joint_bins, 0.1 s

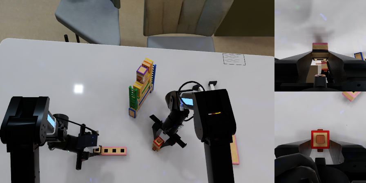R joints 9 147 92 -49 -22 53, 344 -116 32, -34 38 -86, 75 67 0, 31. L joints -1 143 62 -8 48 93, 324 126 34, -1 -71 -70, 100 -4 2, 31. Camera 6 -11 1023, 50 -2 -86, -4 -100 1

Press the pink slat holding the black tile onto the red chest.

128 128 128 128 128 128 0 128 130 129 129 128 128 0
